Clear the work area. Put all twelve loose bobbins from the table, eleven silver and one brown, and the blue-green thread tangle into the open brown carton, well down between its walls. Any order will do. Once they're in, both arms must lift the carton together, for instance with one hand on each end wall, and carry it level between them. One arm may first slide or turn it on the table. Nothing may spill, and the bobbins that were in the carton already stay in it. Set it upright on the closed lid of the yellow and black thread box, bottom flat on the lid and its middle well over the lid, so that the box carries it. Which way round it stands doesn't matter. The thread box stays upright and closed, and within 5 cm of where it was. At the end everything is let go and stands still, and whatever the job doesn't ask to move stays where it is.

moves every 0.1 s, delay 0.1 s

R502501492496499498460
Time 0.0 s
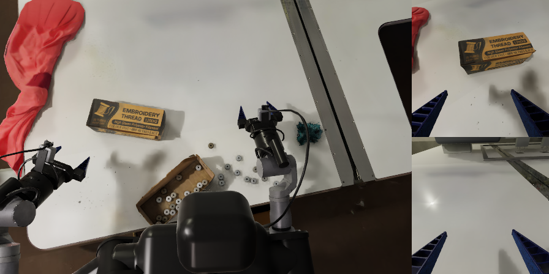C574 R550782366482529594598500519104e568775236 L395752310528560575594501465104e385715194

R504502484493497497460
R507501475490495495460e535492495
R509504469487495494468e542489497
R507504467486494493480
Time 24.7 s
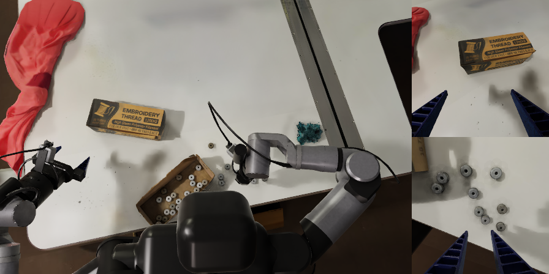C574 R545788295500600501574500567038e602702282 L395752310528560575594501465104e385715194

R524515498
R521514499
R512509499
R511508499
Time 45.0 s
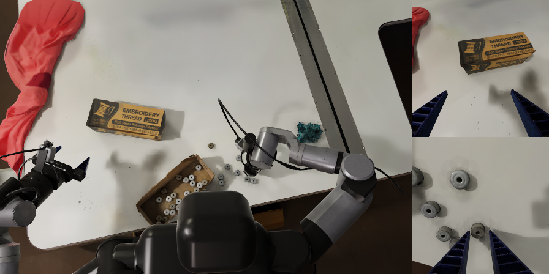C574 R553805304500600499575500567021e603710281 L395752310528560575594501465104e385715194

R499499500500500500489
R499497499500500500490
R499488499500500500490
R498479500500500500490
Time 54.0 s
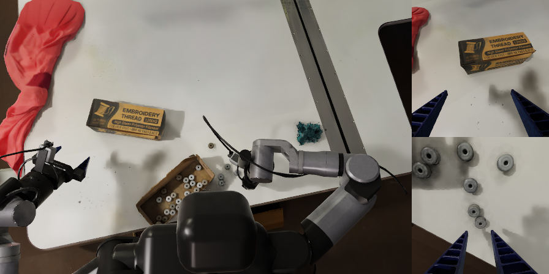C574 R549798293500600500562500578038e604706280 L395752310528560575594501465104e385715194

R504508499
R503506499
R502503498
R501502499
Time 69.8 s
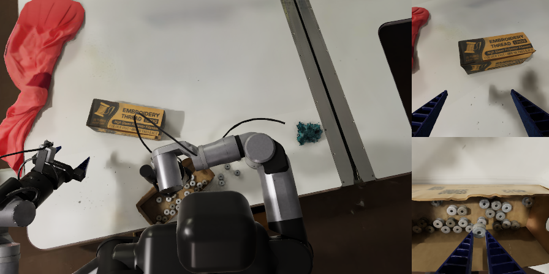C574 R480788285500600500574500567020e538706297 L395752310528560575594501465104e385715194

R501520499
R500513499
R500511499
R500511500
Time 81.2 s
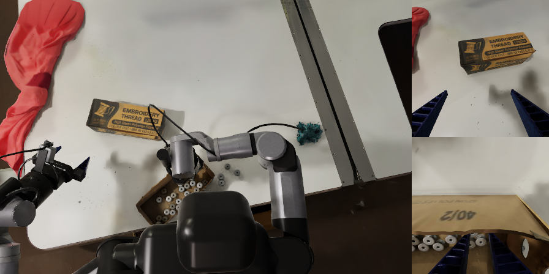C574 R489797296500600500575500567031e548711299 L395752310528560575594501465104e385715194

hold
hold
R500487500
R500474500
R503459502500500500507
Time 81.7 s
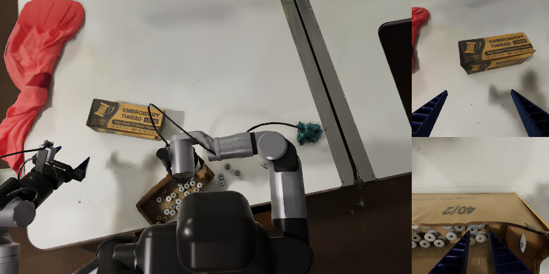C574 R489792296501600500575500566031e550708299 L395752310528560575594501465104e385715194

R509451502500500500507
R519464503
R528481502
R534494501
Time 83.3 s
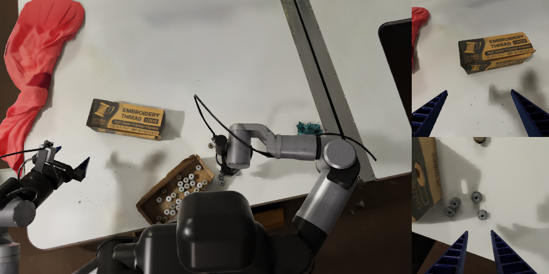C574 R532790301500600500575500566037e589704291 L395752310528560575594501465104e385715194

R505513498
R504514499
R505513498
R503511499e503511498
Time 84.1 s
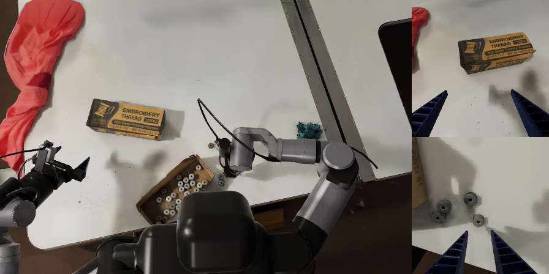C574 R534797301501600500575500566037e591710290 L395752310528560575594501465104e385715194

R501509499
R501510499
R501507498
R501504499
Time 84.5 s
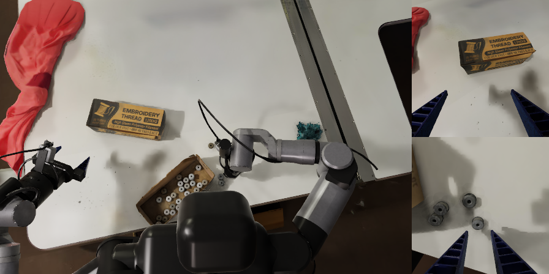C574 R534800301501600500575500566037e591711290 L395752310528560575594501465104e385715194

R500502499
R500502499
R500502499
R500502499
R500502499
R500502499
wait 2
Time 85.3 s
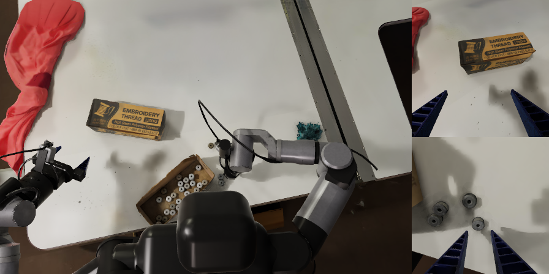C574 R534800301501600500575500567037e591712290 L395752310528560575594501465104e385715194

hold
R500506500
R500512499
R500513499500500500493
R500512499500500500493
R500507500500500500474
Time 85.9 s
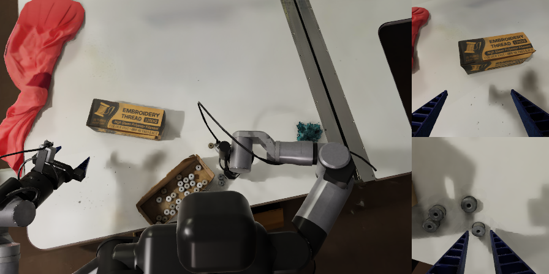C574 R534805301500600500574500567032e590713290 L395752310528560575594501465104e385715194

R501502499499500500478
R500498500500500500489
R500497500500500500490
R500488500500500500490
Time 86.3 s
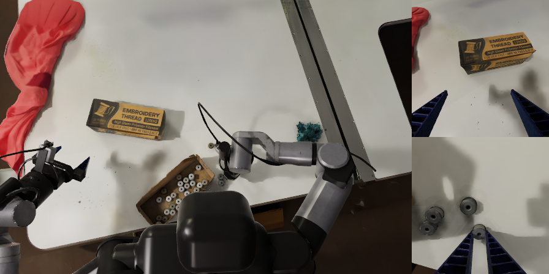C574 R534806301501600499575500567020e590714290 L395752310528560575594501465104e385715194

R500478501500500500490
R499483503
R499494502
hold
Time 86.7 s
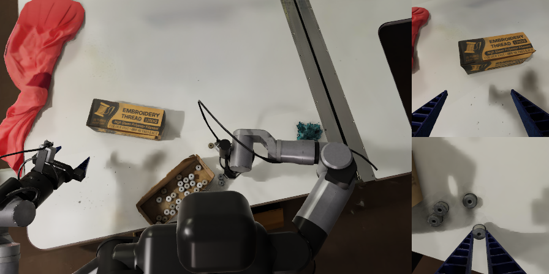C574 R534801301501600499575500566020e591711290 L395752310528560575594501465104e385715194

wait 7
R494488499
R488478498
R477464498
R472455496
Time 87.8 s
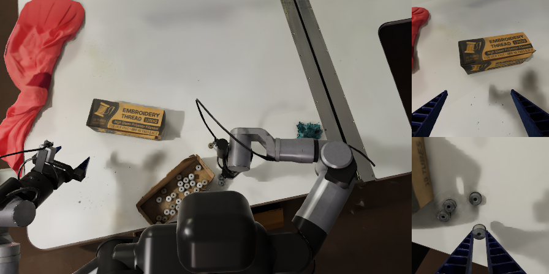C574 R530792299501600498575500566020e587707292 L395752310528560575594501465104e385715194

R468454497
R469460496
R468474496
R467486496
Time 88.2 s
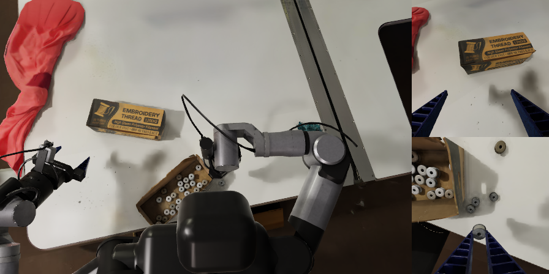C574 R519777297501600499575500567020e579701295 L395752310528560575594501465104e385715194

R467495494
R466498494
R466500494
R466502494
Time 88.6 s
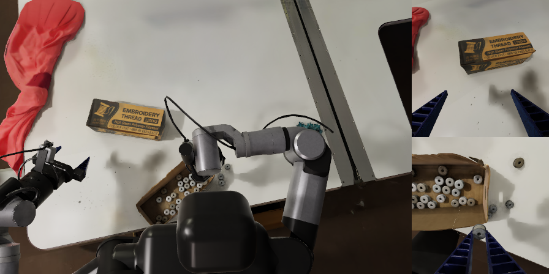C574 R503775293500600499574500567020e564701298 L395752310528560575594501465104e385715194

R469509494
R472515495
R482522497e480507501
R489527499e488510500
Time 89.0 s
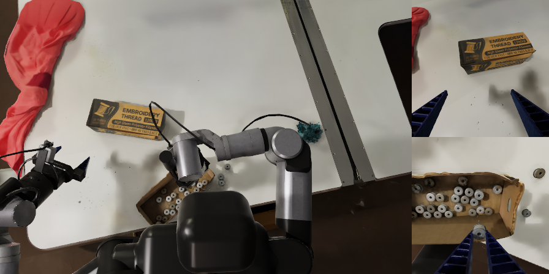C574 R492780290500600499574500567020e553703299 L395752310528560575594501465104e385715194

R496527501
R499525499
R501523499
R501520498
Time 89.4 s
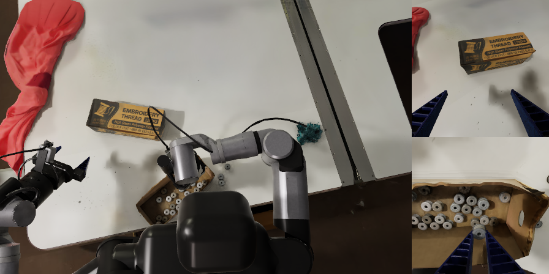C574 R491789291500600500574500567020e551707299 L395752310528560575594501465104e385715194

R500513499
R500510499
R500511500
R500512499
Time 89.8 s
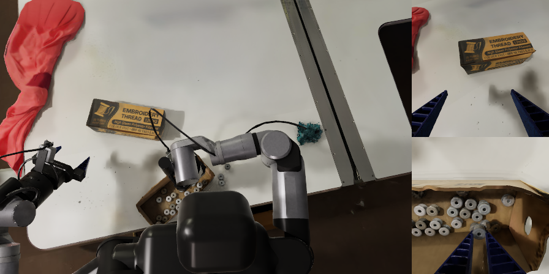C574 R491793291501600500574500567020e550709299 L395752310528560575594501465104e385715194

R500510499
R500509499
R500510500
R500507499
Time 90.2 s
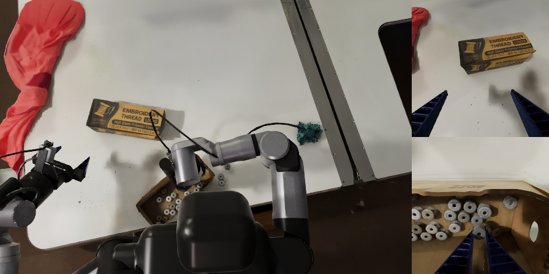C574 R491797291501600500575500567020e550711299 L395752310528560575594501465104e385715194

R500502499500500500514
R500499499500500500512
R500499500500500500508
R499500500
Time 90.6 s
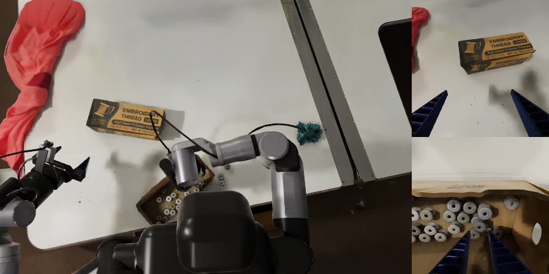C574 R492797290501600500575500567031e550711299 L395752310528560575594501465104e385715194

hold
hold
R499487500
R499474500
R500458504
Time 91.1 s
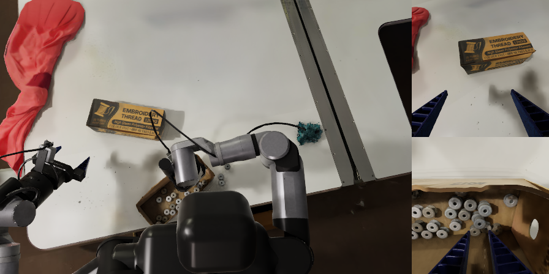C574 R491792290501600499575500567031e551708299 L395752310528560575594501465104e385715194

R502448506
R505458518501500501508
R510474526501500501508
R515489530
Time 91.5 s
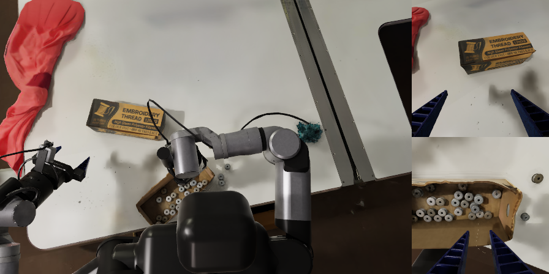C574 R494776296501600500574500567038e554701299 L395752310528560575594501465104e385715194

R514496532
R516501532
R517504532
R517509531
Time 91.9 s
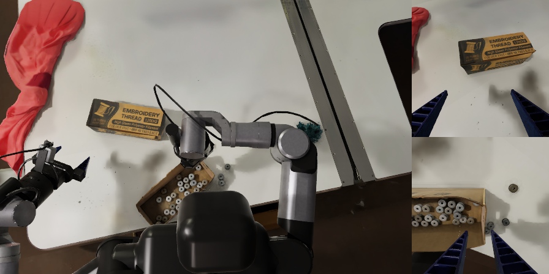C574 R499775309500600500574500567038e558700299 L395752310528560575594501465104e385715194

R517513530
R516519527
R514523525
R512525520
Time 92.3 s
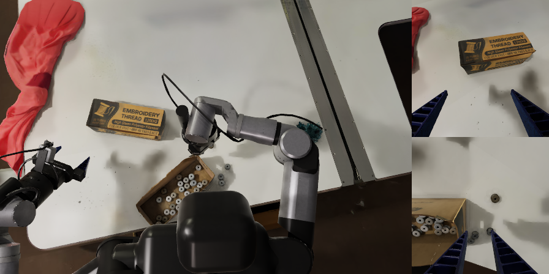C574 R505781321500600500574500567038e560704299 L395752310528560575594501465104e385715194

R509526516
R507526511
R506525508
R504515504
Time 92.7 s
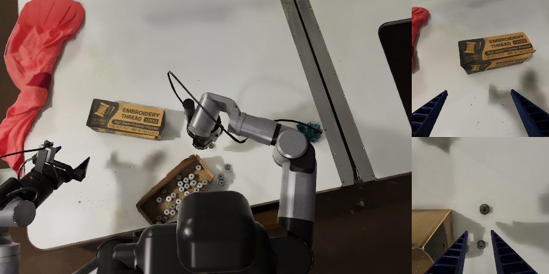C574 R507790327500600500575500567038e560708299 L395752310528560575594501465104e385715194

R503513503
R503515504
R504514503
R503511502
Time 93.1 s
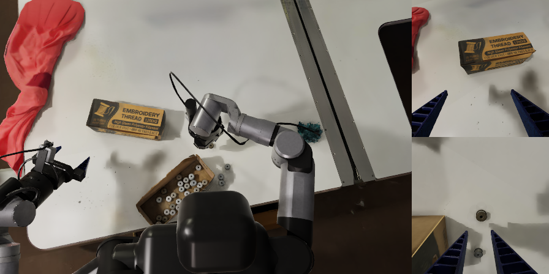C574 R508794328500600500575500566038e559711299 L395752310528560575594501465104e385715194

R502510502
R502511501
R502509501
R502508501
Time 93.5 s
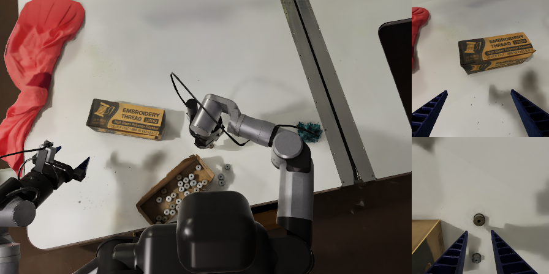C574 R509798329500600500575500566038e559713299 L395752310528560575594501465104e385715194

R502509501
R501510500
R501508500
R501504500
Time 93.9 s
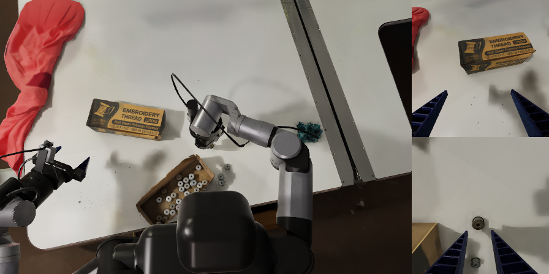C574 R509800329500600500575500566038e558714299 L395752310528560575594501465104e385715194

R502503500
R501503500
R501503499
R501503499
R501503499
R501502500
R501502500
R501502500
R501502499
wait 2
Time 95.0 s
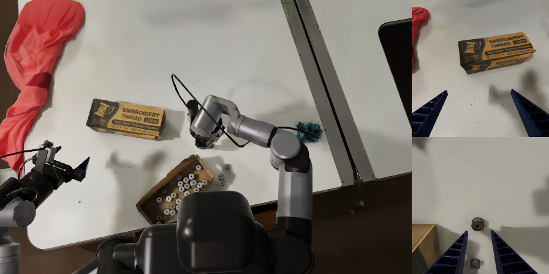C574 R509800329500600500575500566038e558714299 L395752310528560575594501465104e385715194

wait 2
R500506500
R500511500
R500513499499500500492
R500512500499500500492
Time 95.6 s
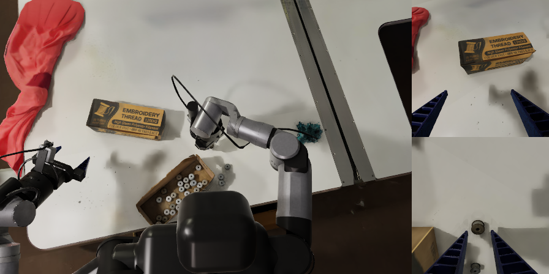C574 R509803329500600500575500566037e558716299 L395752310528560575594501465104e385715194

R500507500500500500474
R500502500500500500478
R500499500500500500489
R500497500500500500490
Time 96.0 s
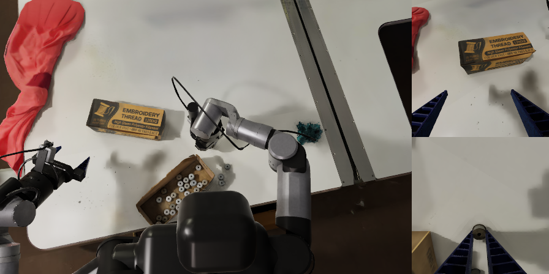C574 R509806329500600500575500567021e558716299 L395752310528560575594501465104e385715194

R500488500500500500490
R500479500
R498483502
R498493501
R499498500
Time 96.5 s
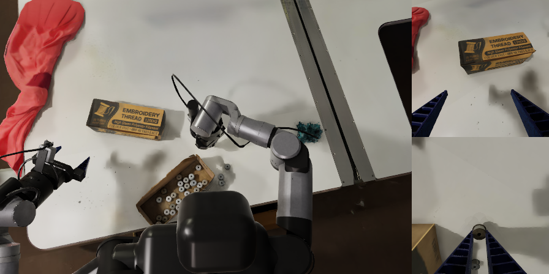C574 R509801329501600500575500566021e558714299 L395752310528560575594501465104e385715194

R499498500
R499498500
R499498500
R499498500
R499498501
R499498501
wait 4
R496488496
R492477492
R487461488
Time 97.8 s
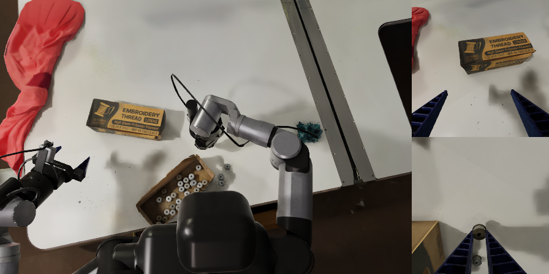C574 R508796327501600499575500566021e558711299 L395752310528560575594501465104e385715194

R484452484
R480454483
R480460482
R479475479
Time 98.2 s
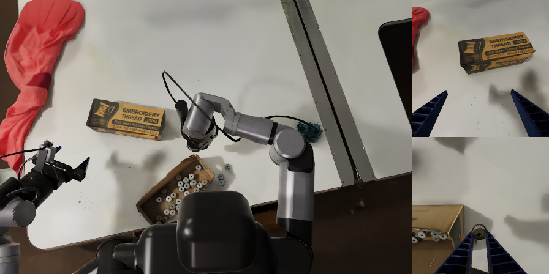C574 R501778320501600499575500566021e556703299 L395752310528560575594501465104e385715194

R477488476
R477497474
R476499475
R476500474
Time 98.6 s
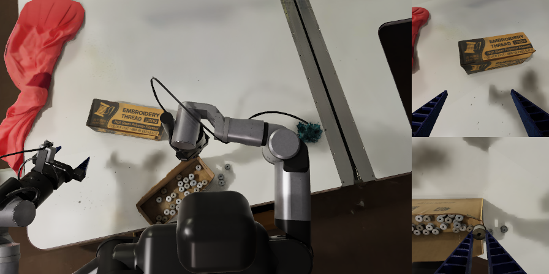C574 R492775310501600499575500566021e550701299 L395752310528560575594501465104e385715194

R475500474
R475500474
R476500474e479492496
R476501475e478492495
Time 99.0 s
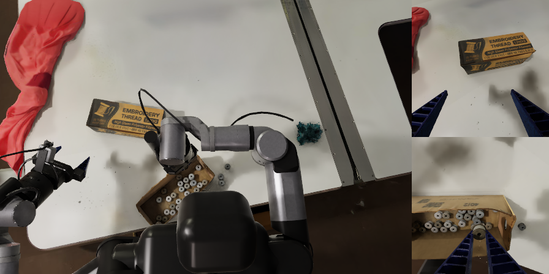C574 R482775298500600499575501566021e542700297 L395752310528560575594501465104e385715194

R478504477
R481513479
R484521482
R491527490
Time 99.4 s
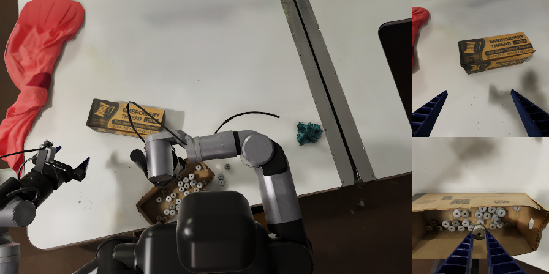C574 R473779289500600500575500567021e535700295 L395752310528560575594501465104e385715194

R497530495
R501529499
R501526499
R501523500
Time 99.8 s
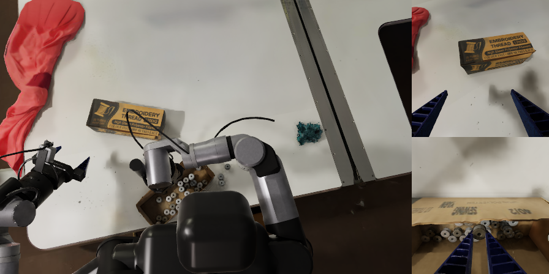C574 R473789288500600500574500567021e532705295 L395752310528560575594501465104e385715194

R501520500
R501513500
R501510499
R501511500
